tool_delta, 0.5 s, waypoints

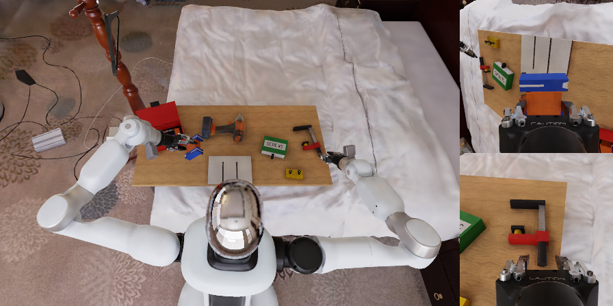R 487 1192 710, -17 70 69, 98 4 19, 48. L -164 1036 652, 62 74 26, -74 66 -10, 60. Camera 1376, 1 86 51, 100 -1 0

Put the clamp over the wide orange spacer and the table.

R501501500500500500499 L541493563493518559459
